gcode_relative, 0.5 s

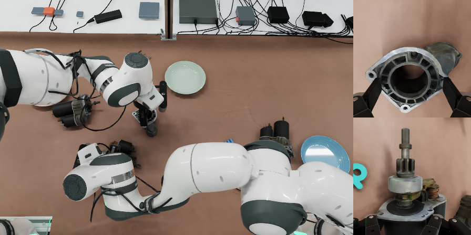R 290 206 30, 50 -8 -86, 81 -30 50, 63. L 473 99 51, -1 1 -100, -100 -3 1, 88. Camera -2 -4 951, 46 -3 -89, -1 -100 3

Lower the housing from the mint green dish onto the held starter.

T1 G91 G1 X0.0 Y0.0 Z0.0 A0.0 B0.0 C0.0 S23.1
T2 G91 G1 X-0.2 Y0.2 Z-0.3 A0.0 B0.1 C0.0 S66.6
